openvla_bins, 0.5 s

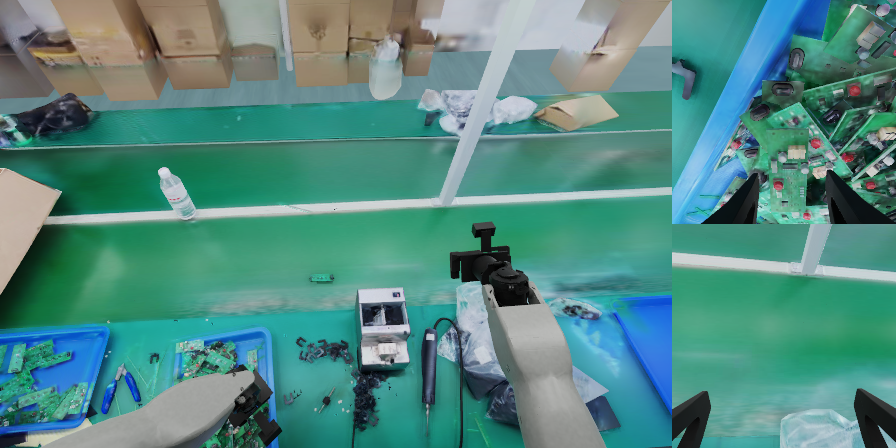R 342 76 841, 4 -25 97, 99 -11 -7, 89. L -211 438 811, -12 57 82, -72 52 -46, 41. Base. Camera 979, 0 -60 -80

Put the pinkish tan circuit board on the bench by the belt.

128 128 128 128 128 128 253 126 135 138 128 127 127 116 128 128 128
